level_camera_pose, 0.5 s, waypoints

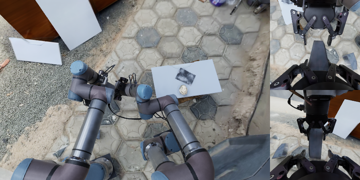R -137 1005 355, -63 71 31, 31 -13 94, 88. L -205 1008 376, 23 97 7, -29 14 -95, 73. Camera 1343, 0 95 32, 100 0 0
R466751339437571531531487594088 L449752344523597507471514405073

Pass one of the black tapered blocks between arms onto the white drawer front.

R462756340437571532532487594047 L449752344523597507471514405033
